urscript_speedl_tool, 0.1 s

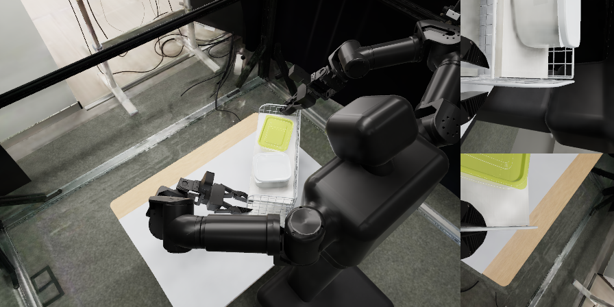R 207 982 873, -58 81 10, 16 0 99, 4. L 60 1053 499, 95 26 -14, -14 0 -99, 29. Camera 1208, 0 83 56, 100 0 0

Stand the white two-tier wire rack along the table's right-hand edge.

speedl(in_tool([-0.020, -0.006, 0.010, 0.04, -0.09, 0.03]), a=5) # right
rq_move(255) # right
speedl(in_tool([-0.003, -0.011, 0.116, 0.04, -0.03, 0.01]), a=5) # left
rq_move(174) # left
